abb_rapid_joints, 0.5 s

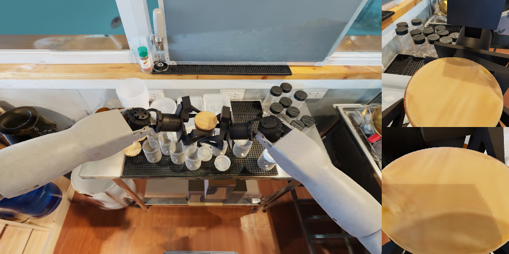R joints -16 -35 36 103 -24 -19 46, 513 16 172, 16 93 -32, 99 -17 -1, 61. L joints 51 56 -77 -106 54 3 28, 521 21 209, 18 -93 -31, -98 -18 -1, 84. Torso joints -117. Base. Head 0 55. Camera 158 60 721, 57 1 -82, 1 -100 0
T_ROB_R: MoveAbsJ [-16.4,-35.1,35.8,103.4,-24.2,-18.7,46.1], vmax, fine, tool0;
T_ROB_R: g_MoveTo 61.4;
T_ROB_L: MoveAbsJ [50.8,56.2,-76.8,-106.4,53.9,3.0,27.8], vmax, fine, tool0;
T_ROB_L: g_MoveTo 84.0;
Set_torso [-117.2];
Set_base [0.0,0.0,0.0];
Set_head [0.0,55.4];

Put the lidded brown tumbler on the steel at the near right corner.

T_ROB_R: MoveAbsJ [-15.9,-35.7,35.3,103.6,-24.4,-17.8,46.1], vmax, fine, tool0;
T_ROB_R: g_MoveTo 21.1;
T_ROB_L: MoveAbsJ [50.8,56.1,-76.7,-106.4,54.3,3.0,28.5], vmax, fine, tool0;
T_ROB_L: g_MoveTo 88.3;
Set_base [-0.2,0.2,0.0];
